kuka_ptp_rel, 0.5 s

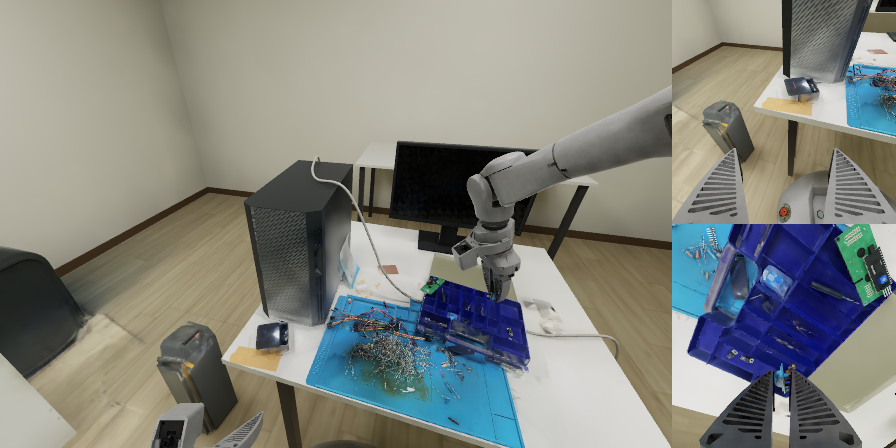R joints 45 -36 -149 -85 27 -27 56, 425 -405 116, 5 -32 -94, 99 14 1, 21. L joints 143 0 1 -158 1 35 1, 147 233 67, 76 2 -65, 2 -100 -1, 119. Base. Camera -115 24 641, 87 0 -50, 0 -100 0

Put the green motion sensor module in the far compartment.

R: PTP_REL {A1 -2.51, A2 -0.65, A3 0.55, A4 6.19, A5 1.85, A6 -0.30, A7 1.64}
R: GRIP(16.9)
